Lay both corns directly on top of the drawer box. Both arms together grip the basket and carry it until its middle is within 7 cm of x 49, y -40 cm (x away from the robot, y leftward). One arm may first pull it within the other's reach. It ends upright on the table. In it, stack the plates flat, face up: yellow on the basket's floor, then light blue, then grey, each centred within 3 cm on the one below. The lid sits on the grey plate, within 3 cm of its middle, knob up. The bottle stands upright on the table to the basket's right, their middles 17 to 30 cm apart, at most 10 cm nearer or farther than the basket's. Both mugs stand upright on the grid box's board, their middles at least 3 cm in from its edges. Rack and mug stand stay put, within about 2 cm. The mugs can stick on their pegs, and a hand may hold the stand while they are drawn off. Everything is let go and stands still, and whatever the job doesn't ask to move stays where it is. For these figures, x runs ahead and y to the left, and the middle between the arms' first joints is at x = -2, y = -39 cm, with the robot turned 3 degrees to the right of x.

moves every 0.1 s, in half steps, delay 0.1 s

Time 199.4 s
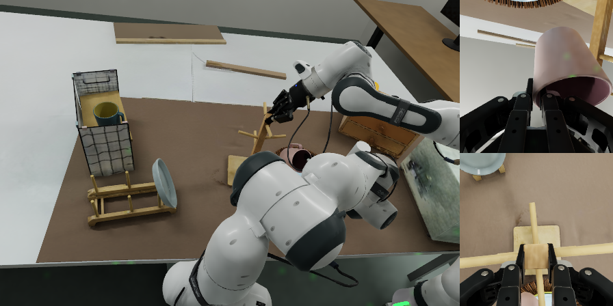C547 R559667442448585502504500600025e691624371 L603693428459532586412512454010e542609318

L484512407496490493490
L486504431497492494490
L468494436497492492490
L451486439494488489490
L442482436491488489490
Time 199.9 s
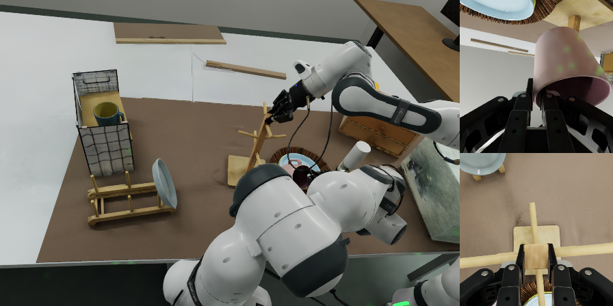C547 R559667442448585502504500600025e691624371 L599695413455538581416513447010e540608307

R500500500500500500532 L433470449488492489490
R500500500500500500532 L423458462488494489490
R500500500500500500532 L412450473487494488490
R499500499500500500522 L432460484493496490490
R497498497500500500509 L432460487493496490490
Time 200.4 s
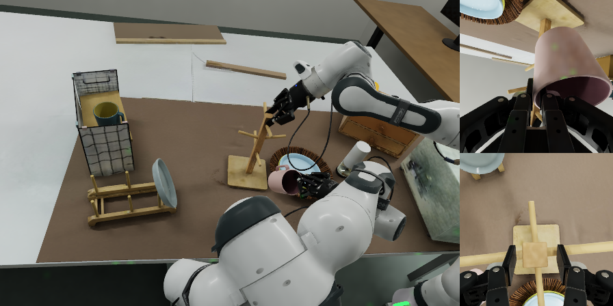C547 R560667442448586502504500600057e691624371 L585689406452547574422514440010e533609290

R497498497 L430464489490498490490
R497496497 L422464489487496490490
L440470493490498493490
L439470497491498492490
L434472500490498493490
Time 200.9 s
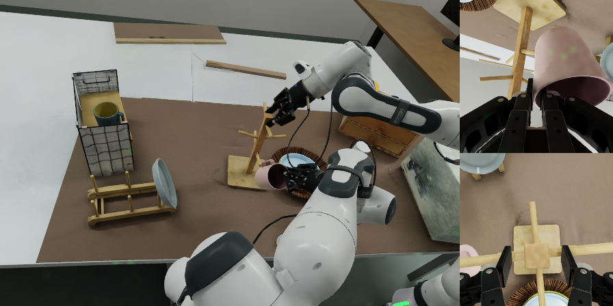C547 R559667442448586502504500600057e691623371 L573683404451553569425514435010e525611278

L422472503487498490490
L441478504490500493490
L438478510491500492490
L435480515493500493490
L424480521490498493490
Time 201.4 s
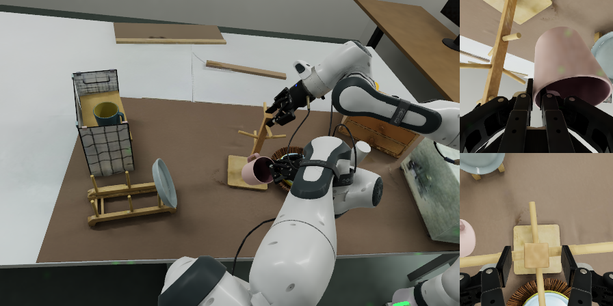C547 R560667442449586502504500600057e691623371 L560678405451559564429514431010e519614272

L442484519491500494490
L441486527491500494490
L437486534493500496490
L426486542493498496490
L438488538
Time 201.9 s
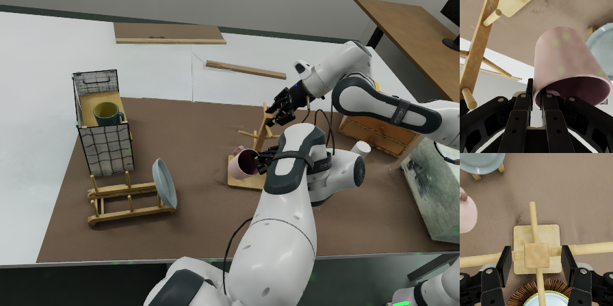C547 R560667442449586502504500600057e691623371 L546675408452565559431514429010e515616269

L436488546496500499490
L432486554
L422484564497500500490
L435484556
L435484562
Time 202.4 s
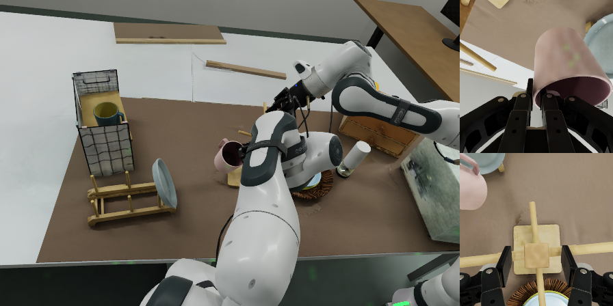C547 R560667442449586502504500600057e691623371 L535674413454569556433514427010e515616269

L432484571499500504490
L422484578
L436488569
L432488573497498506490
L428488575496498504490
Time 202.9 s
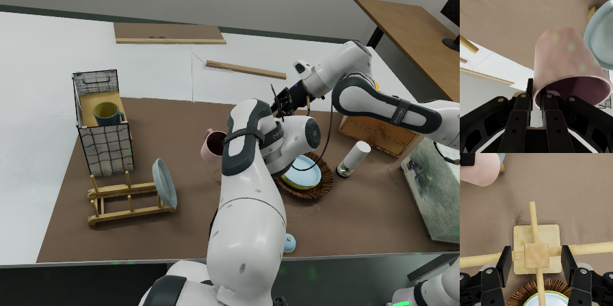C547 R560667442449586502504500600057e691623371 L524673420455570555434515426010e515614272

L418486582496498504490
L431488572497500506490
L428488575497500506490
L425490575497500506490
L414488581496498507490
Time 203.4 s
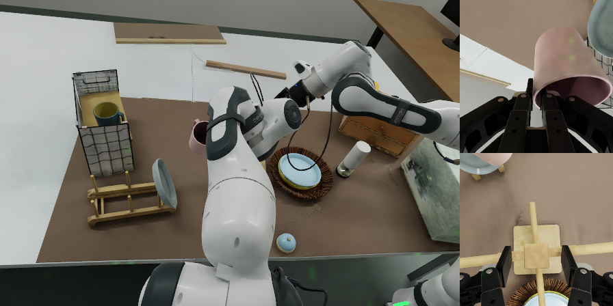C547 R559667442448586502504500600057e690624371 L512671429456573552435515425010e516612279

L428490569496498507490
L424490574496498507490
L422492578497498506490
L412490582497498506490
L426494571497498506490
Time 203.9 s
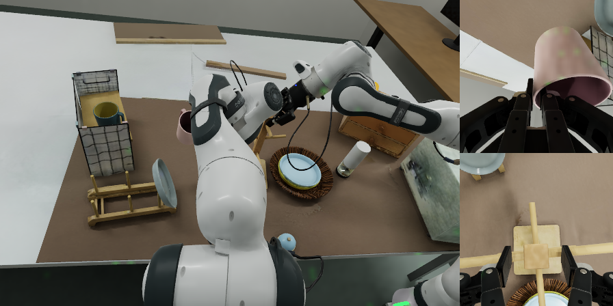C547 R559667442448586502504500600057e690624371 L501670436456574551437514424010e516609286

L425496572496498504490
L424496574494498503490
L412494579494498503490
L426496568494498503490
L423498571494498503490
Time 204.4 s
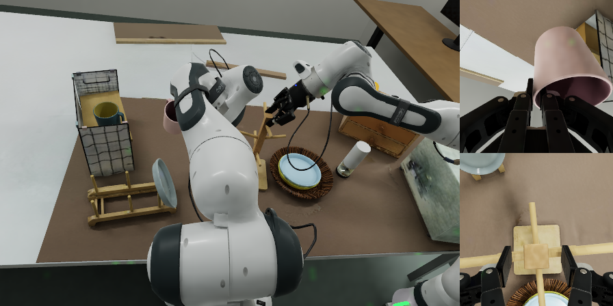C547 R559667442448586502504500600057e690624371 L489668445455575549438513423010e517608295

L422498575494498503490
L412496579494498503490
L425498569494498503490
L422500572494498503490
L419500575494498503490
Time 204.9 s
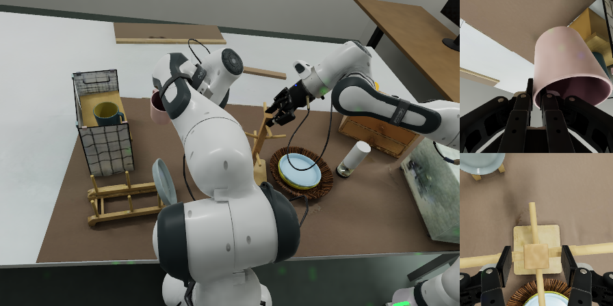C547 R559667442448586502504500600057e690624371 L476667454456577546439513422010e517607306

L409498579494498503490
L423498568494498506490
L419500572494498506490
L418500574494498506490
L407498579494496506490
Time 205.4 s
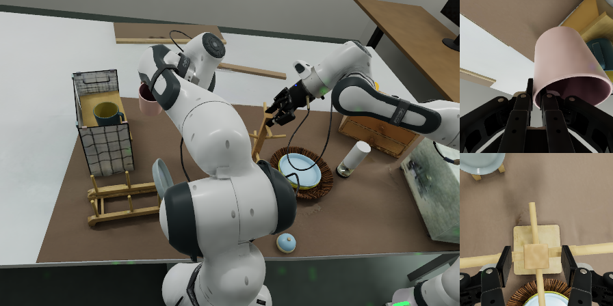C547 R559667442448586502504500600057e690624371 L466666461458579544440512421010e518608316

L419500569494496506490
L416500572494496506490
L415502574494498506490
L404500577492498506490
L419504564492498506490
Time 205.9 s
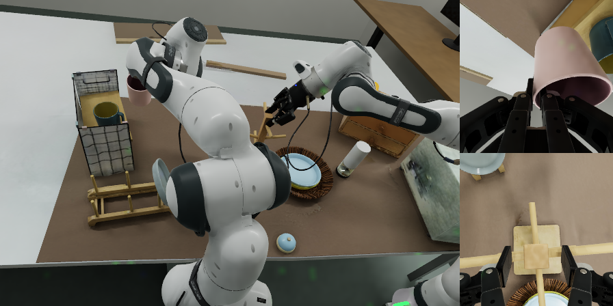C547 R559667442448586502504500600057e690624371 L454664470459580543441513420010e518610329

L416506564492496506490
L415508565490494504490
L405506570489494503490
L420508559489496506490
L417524551484494502490
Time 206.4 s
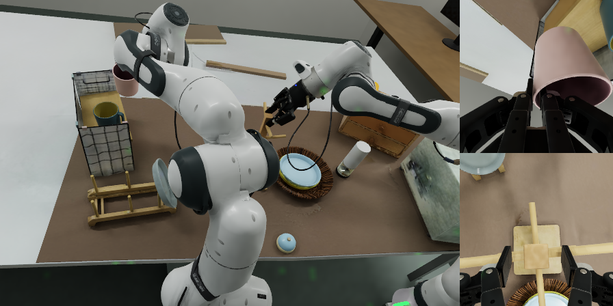C547 R559667442448586502504500600057e690624371 L440662479458581541443512419010e516616343

L413540541480492498490
L413544536480490495490
L410560519479488493490
L415574504476486491490
L422582494474486489490
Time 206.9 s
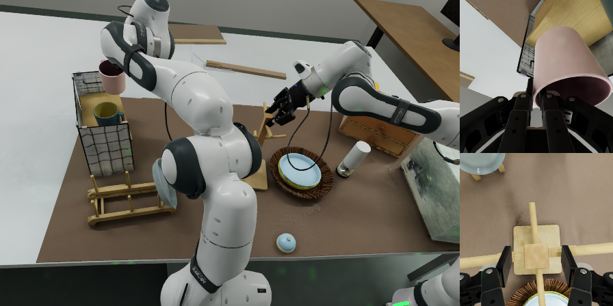C547 R559667442448586502504500600057e690624371 L429667481461586532448508415010e511624354

L438584495479488493490
L450580499484492496490
L466572503487494496490
L477564503490496499490
L482556505492498500490
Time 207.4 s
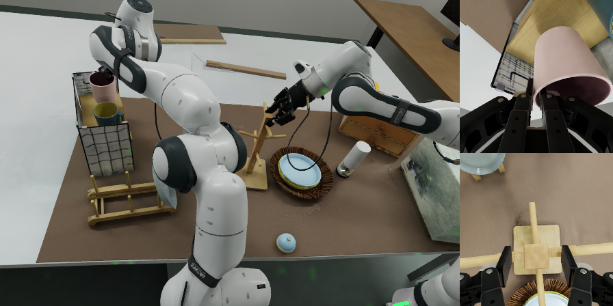C547 R559667442448586502504501600057e690624371 L421678479464590522453503412010e506631361

L485550505494498500490
L486548503
L484544502
L483544500
L483546503
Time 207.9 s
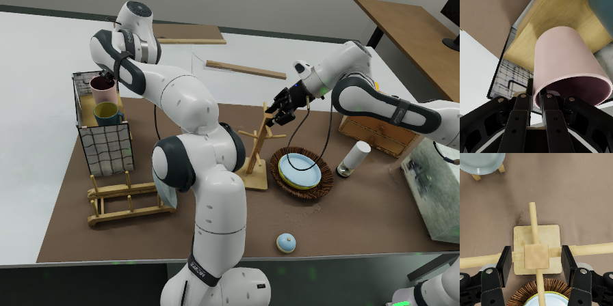C547 R559667442448586502504501600057e690624371 L421682479464591521453502412010e506632362

L483548503
L483544503
L483538503
L483532503
L483528503
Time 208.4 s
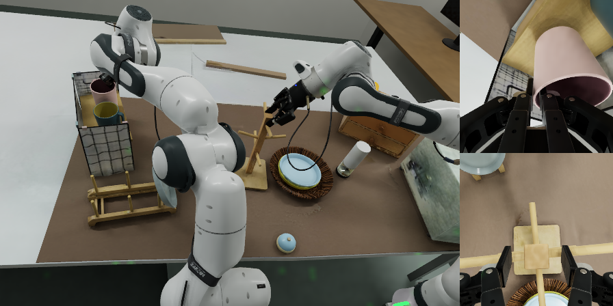C547 R559667442448586502504501600057e690624371 L421685479465591520453502412010e506632362

L483524503
L487516502497498503523
L492508500499498504523
L496498501499498504523
L497498500499498501514
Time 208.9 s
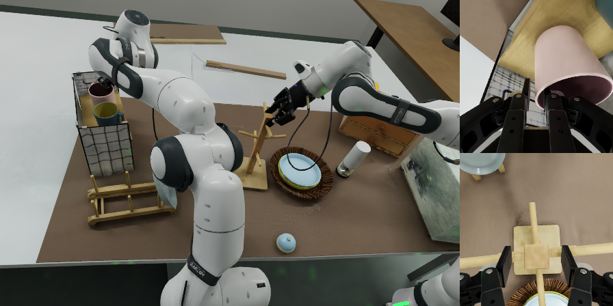C547 R559667442448586502504501600057e690624371 L419689479464591520454501411030e505634363

hold
hold
hold
hold
hold
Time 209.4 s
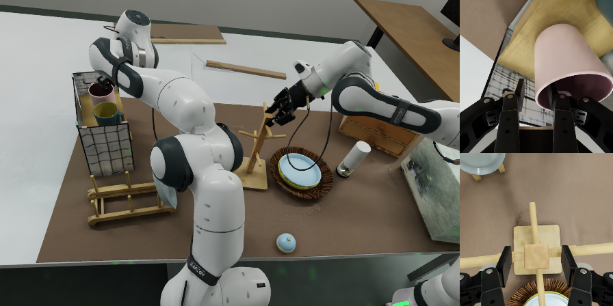C547 R559667442448586502504501600057e690624371 L419689480463591520454501411033e505634363

hold
hold
L503500497
hold
hold
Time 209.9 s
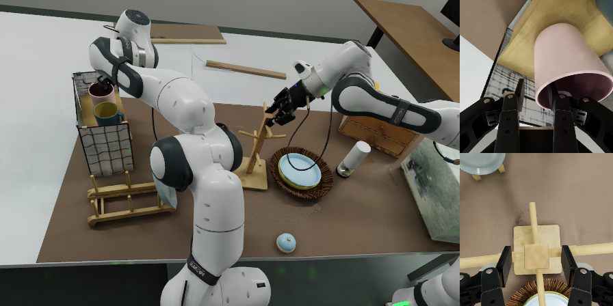C547 R559667442448586502504501600057e690624371 L419689480464591519454501411033e504634364

hold
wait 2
R511484500 L510480496
R523466500 L517458491
R540444496 L529434481
R554426493 L542418471499502501500
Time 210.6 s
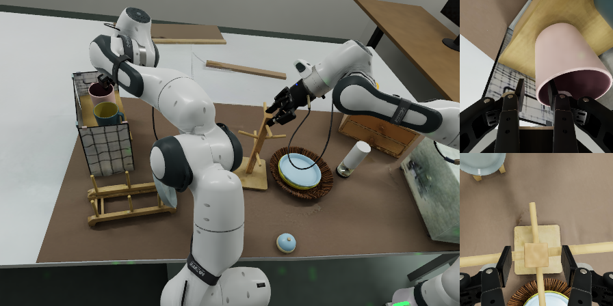C547 R560665442448585501505501600057e691623370 L420686480464591519454500411033e505633363

R555448475503498494530 L550432454496504501500
R553478459503498491530 L557456444493506504500
R544520440503498486529 L561482431490508504500
R540554430503498483515 L565502421489510503500
R540568430503500483500 L564508420489512503500
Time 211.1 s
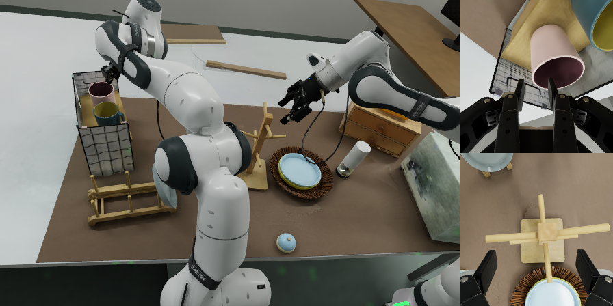C547 R567660435451587500503502600087e695618365 L426676473460590516452494412033e509626356

R543572433504500484500 L568506410489512503500
R543570438505502486500 L572502405489514506500
R541566440508504486500 L577500400489516506500
R535548458508504489500 L566504420494514503500
R533548457507504490500 L568506418494514503500
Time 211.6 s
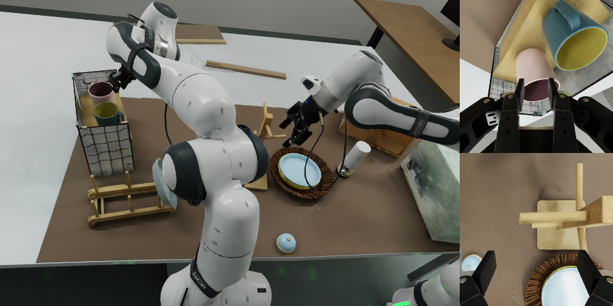C547 R571671423460592497501503600087e697615358 L434675462457590510448484416033e514618346

R533550457507506490500 L568508413492514503500
R533558448507506490500 L573508407490516504500
R528546460507506493500 L565508424493514502500
R528546457508506491500 L568510418493514502500
R527548454508506491500 L568512410489514503500
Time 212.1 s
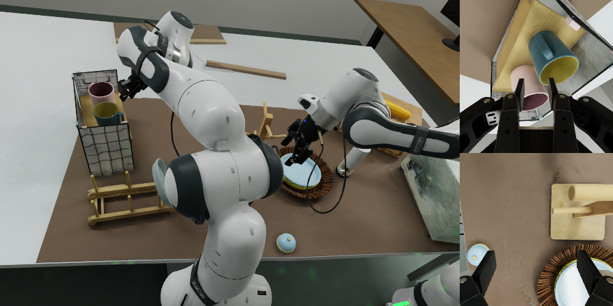C547 R575681414467594497499503600087e698612352 L443673450453588508443477421033e517612333

R529554447507506490500 L575514400487516504500
R523542461508506491500 L566514417490512502500
R523544459508506491500 L568516415490514502500
R523546456508506491500 L568520410489514503500
R526554450510506490500 L572526403487516504500
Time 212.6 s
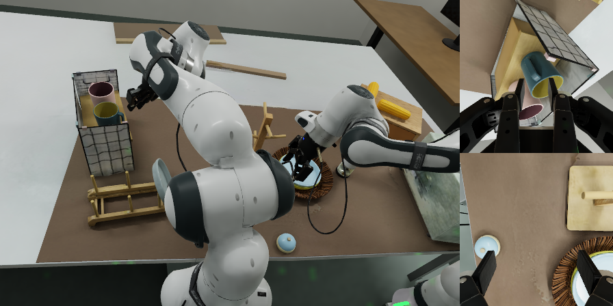C547 R579690404474597496500504600087e699611347 L451673439450586504439468427033e518608321

R521542461510506493500 L562524418490512502500
R522544460511504491500 L564528417490514502500
R525546460511504491500 L565532413489514503500
R526554456513504490500 L570536407486516506500
R521542467513504493500 L561532423490514504500
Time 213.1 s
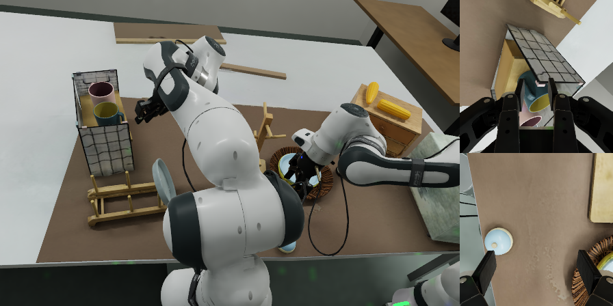C547 R582700393481598494500506600087e699610343 L460675426446584501437460434033e520607309

R522544466514504491500 L562536421489514503500
R523546464513504490500 L562540415489516503500
R525554457514502488500 L566546408487516504500
R519542469514502491500 L557540424490514502500
R518544467513502493500 L559544421490514502500
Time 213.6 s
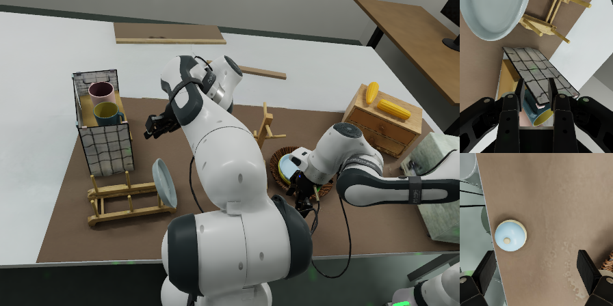C547 R586710383489599495500506600087e699610340 L469678415442581498435452441033e521607298

R518544467513502493500 L559546421489516503500
R519544466513502493500 L559548421487516504500
R515542467513502493500 L557546427489514503500
R512536473511502494500 L550542434492514503500
R507530481511502497500 L541538443493512502500
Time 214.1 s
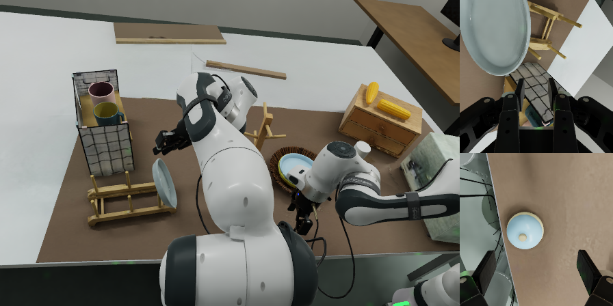C547 R590719373497600496500504600087e698610339 L477684403438578495434444450033e521608289

R503524489510502498500 L534534450494510500500
R501520493510500498500 L532530456496510499500
R499518496508500500500 L529528461496508499500
R496516496508500500500 L528528466496508499500
R496516496508502500500 L526528467496508499500
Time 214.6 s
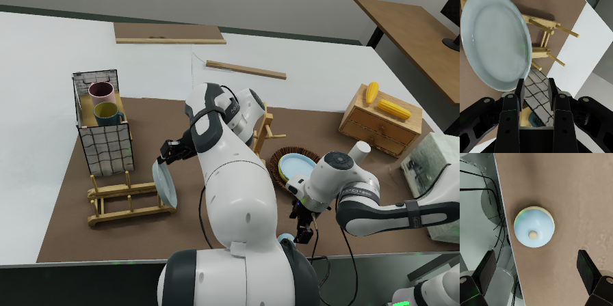C547 R592722370500600496500504600087e698610338 L480686398436577495434442453033e522609284

R494516494507502501500 L526528470496508499500
R493516496507500501500 L526528470496508499500
R492512500509500503500 L522524474497508497500
R490510504509500503500 L519522477499506496500
R490506507507500504500 L515520481499506496500
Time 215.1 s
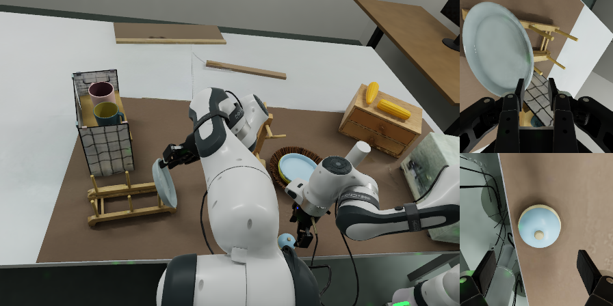C547 R593724368502600497500503600087e697610339 L482687396435576495433440455033e522610282

R490504507507500504500 L517520483499506496500
R490504507507500504500 L515520484499506496500
R490504507507500504500 L515520484499506496500
R492504506507502504500 L514518486
R494504503 L508512491
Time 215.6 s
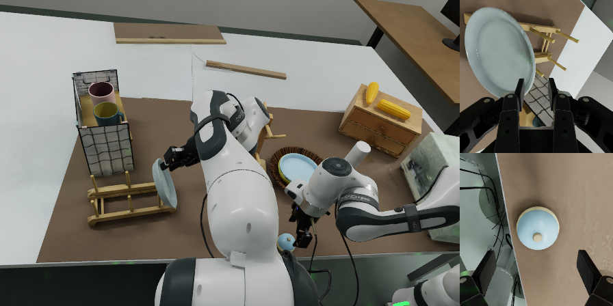C547 R592724369501600498500502600087e697610339 L483688395436576495433440456033e521611281

L504508496
hold
hold
L500500506
L500500506
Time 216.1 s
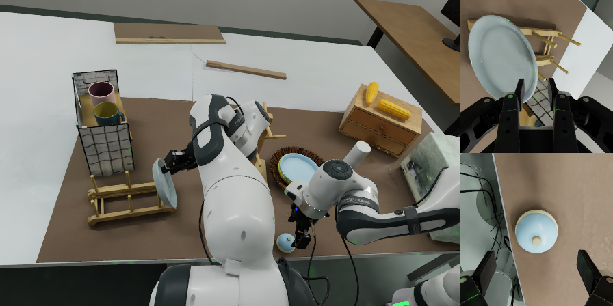C547 R591725369500600500501500600087e697610339 L484689393437577496431441457033e520611279

L500500506
L500500506
L500500506
L500500506
L499500504
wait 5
R501514501 L487512502
R501532501 L477522500
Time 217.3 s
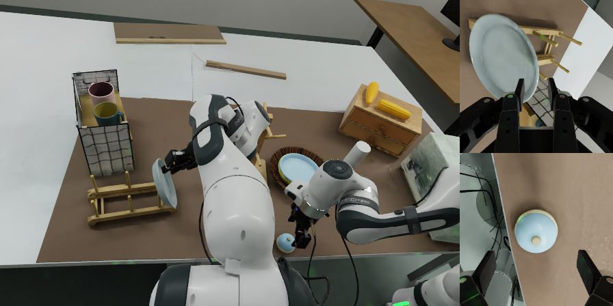C547 R592725369500600500501500600087e697610339 L484690393437577496431442457033e520611279

R501554499 L465534499
R499570496 L459542496
R496568493 L463540492
R494562492 L472534492
R493554493 L479524493
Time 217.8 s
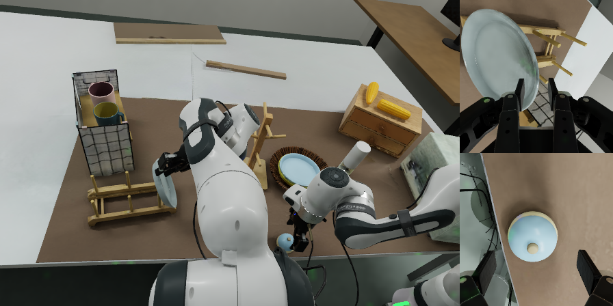C547 R593734370500600502501498600087e695611344 L479696394438578495431442457033e519610281

R493544493 L484518493
R493538493 L486516495
R493532493 L490512493
R493530493 L491508494
R496528493 L493506493
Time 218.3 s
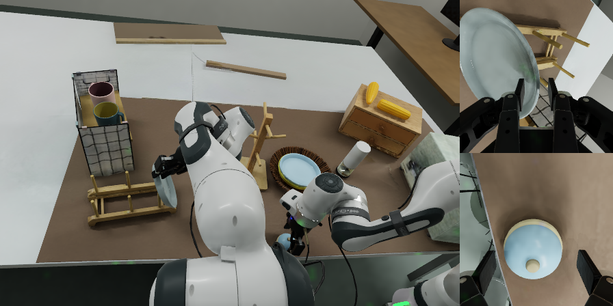C547 R592740370500600501501499600087e693613348 L477698394438578495430442458033e519610282

R496526493 L494504494
R496520493 L494504494
R496514493 L496504493
R494508494 L496504493
R496502496 L497502494
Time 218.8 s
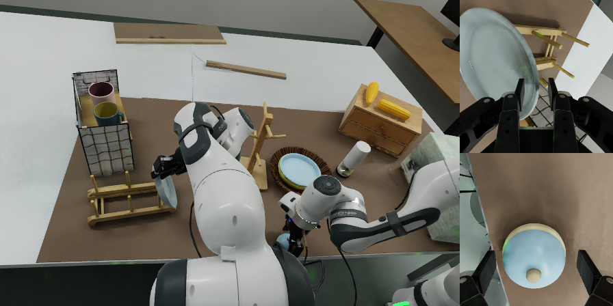C547 R592742369500600501501499600087e692614350 L476698394437578496431442458033e520610282

R496502496499498499460
R496502496499498499460 L503496497
R496502496499498499460 L504496499
R496502496499498499460 L504496499
R499496496497498500460 L504496499
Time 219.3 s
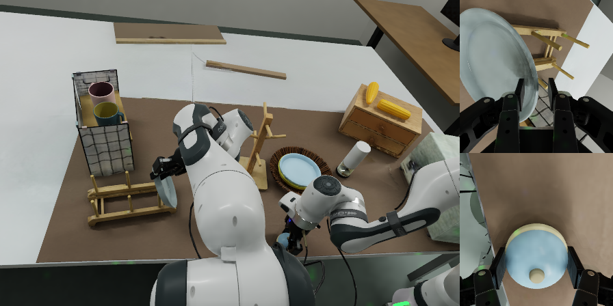C547 R592742369500600501501499600066e692614350 L476699393437578496431442457033e520610282

R499496496497498500460
R499496496497498500460
R499496496
R499496496
R499496496
R499496496
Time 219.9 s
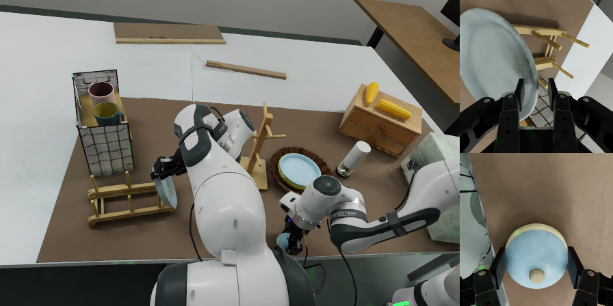C547 R592742369500600501500499600066e692614350 L476698393437577496431442457033e520611281

R499496496
R497498497
R499498499
hold
hold
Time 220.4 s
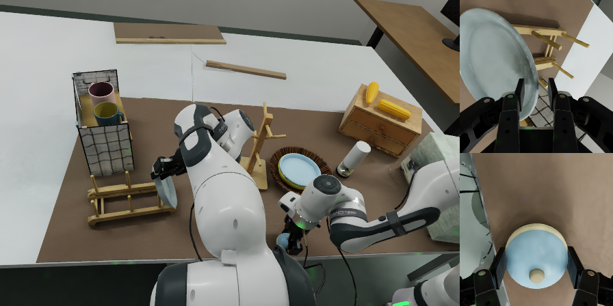C547 R592742369499600500500500600066e692614350 L476698393437577496431442457033e520611281

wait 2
R503476500 L499500499499500499467
R503454500 L499500499499500499467
R507428510501504499490 L499500499499500499468
R513408521504506499490 L499500499499500499482
R517418525506504497490 L499500499499500499493
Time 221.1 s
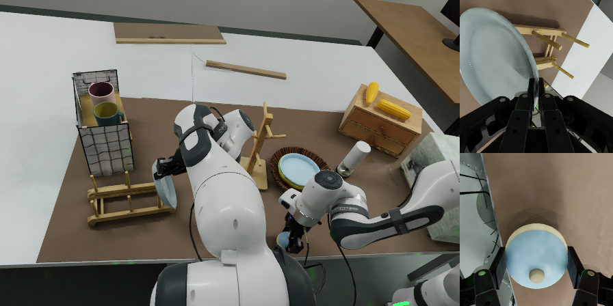C547 R591736368499600498501502600066e693613347 L476698393437577496431442457008e520611281

R529432545506508497490 L499500499499500499493
R539448560504514499490 L499500499499500499493
R547456576501518499490
R550462587501520499490
R551462591501522499490
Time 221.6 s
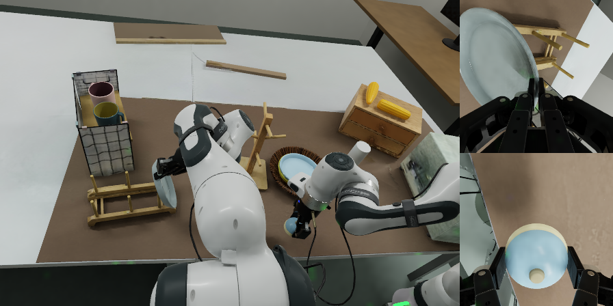C547 R595724377499600499508501600066e698610339 L476698393437577496431442457007e520611281

R550462590501522499490
R538470567501518499490
R537470566501516499490 L500486500
R538468567501518499490 L500470500
R544464578501520499490 L501456501
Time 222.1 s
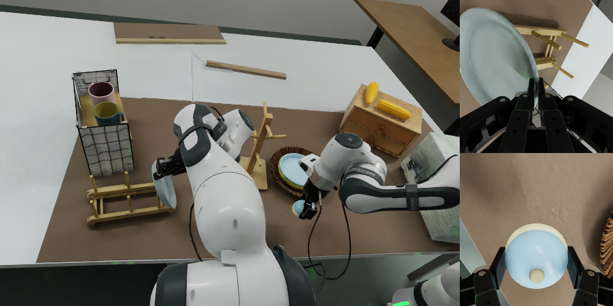C547 R603718392499600499521501598066e701609338 L476698393437577495431441458007e520611281

R538470564501518499490 L503460503
R538468567501518499490 L507446504
R539468569501518499490 L510434504
R544464578501520499490 L511422505
R537470566500518497490 L514434505
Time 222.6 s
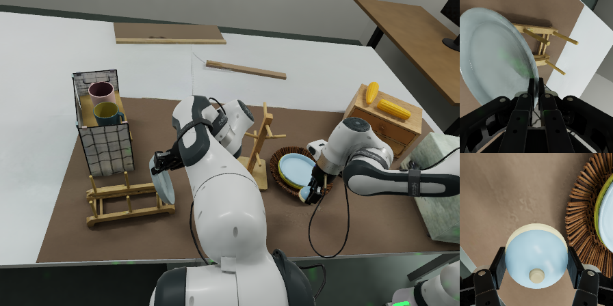C547 R608713403499600500530500595066e702609338 L474690392437578494431441457007e520611279

R538470567499518499490 L517432505
R539470571499520499490 L518432504
R541468581500522497490 L520426505
R535476567500520497490 L519438507
R534478572500520497490 L533456504506500497493
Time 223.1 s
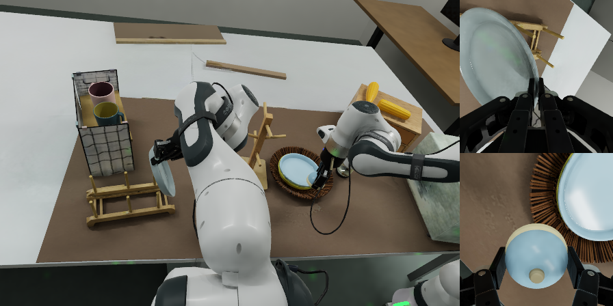C547 R615707416499600500540500592066e703609340 L474678392437578494431441457007e520612277

R535478576500522497490 L545472499508496497493
R538476587500524497490 L558480495510494496493
R532484576500520497490 L551484496510496496493
R534484580501520496490 L565496493514492494493
R537484583500522494490 L579506487517486494493
